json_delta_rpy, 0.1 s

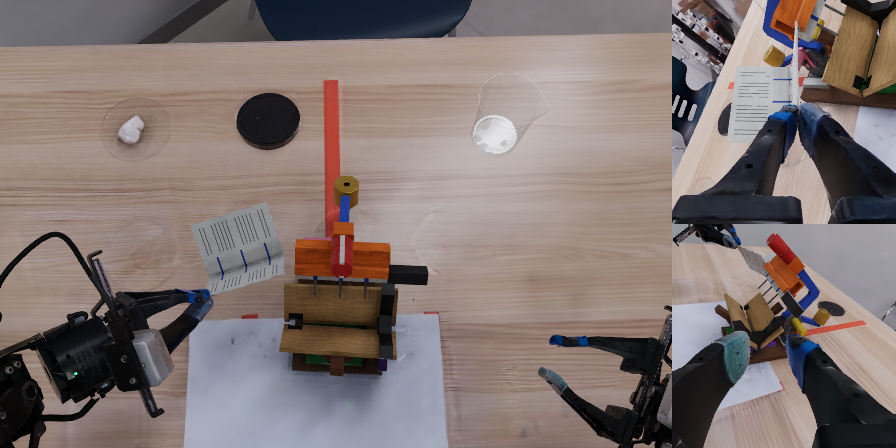R 215 -195 187, 45 89 -5, 88 -44 16, 23. L 286 125 156, 49 -81 -33, -80 -26 -54, 1. Camera 125 2 814, 33 -1 -94, -3 -100 0

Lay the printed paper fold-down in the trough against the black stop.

{"right": {"grip": 0.24}, "left": {"position": {"x": -8.3, "y": 0.4, "z": -3.8}, "rotation": {"roll": 1.2, "pitch": -2.0, "yaw": -3.4}, "grip": 0.00}}
